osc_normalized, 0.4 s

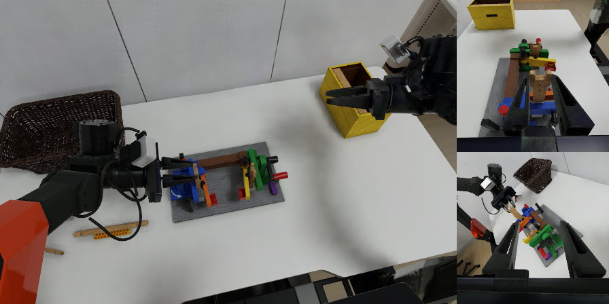R 348 -227 270, 40 89 -22, 72 -46 -52, 49. L 308 62 161, -3 -96 -28, -100 3 0, 25. Camera 43 44 671, 49 -11 -86, -22 -98 0

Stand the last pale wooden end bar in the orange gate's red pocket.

[0.000, 0.000, 0.000, 0.000, 0.000, 0.000, -0.09, 0.001, 0.001, -0.065, 0.000, 0.000, 0.000, 0.69]
